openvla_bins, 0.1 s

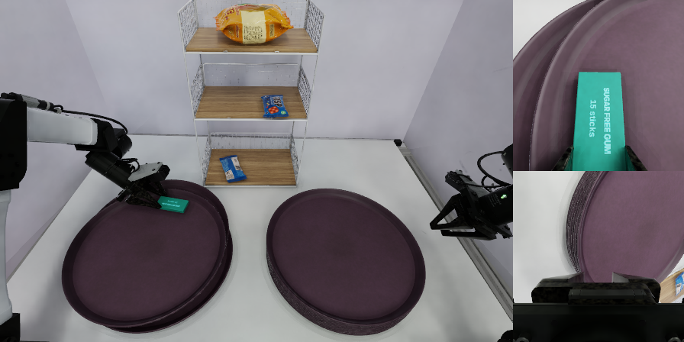R 383 118 538, -49 50 71, -85 -44 -28, 33. L -259 78 698, 69 61 38, -17 65 -74, 37. Camera 589, 1 -75 -66

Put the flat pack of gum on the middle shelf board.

128 128 128 128 128 128 91 129 119 121 129 129 125 56
